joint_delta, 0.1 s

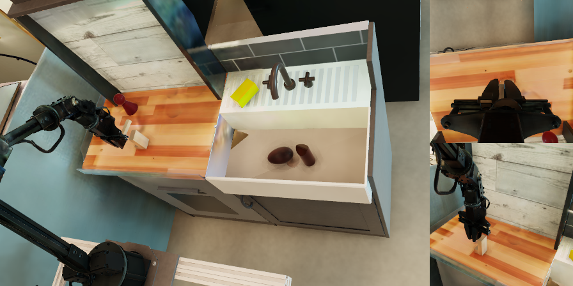R joints 24 16 23 1 51 27, 276 123 185, -1 -1 -100, 7 100 -1, 10. Camera 21 -500 792, 34 49 -80, 23 -87 -43

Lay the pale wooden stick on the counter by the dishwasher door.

R497470481496537506490
